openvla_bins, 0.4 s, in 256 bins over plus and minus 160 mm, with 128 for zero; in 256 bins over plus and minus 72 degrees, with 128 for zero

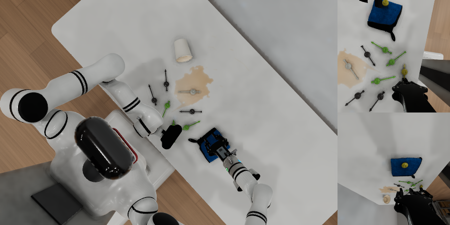R 165 103 1224, -39 -53 75, -83 56 -4, 29. L -65 57 1312, 1 6 100, -58 81 -5, 2. Camera 1321, 0 -7 -100

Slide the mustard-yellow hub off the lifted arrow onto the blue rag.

121 122 127 129 128 126 155 129 127 120 128 128 128 0
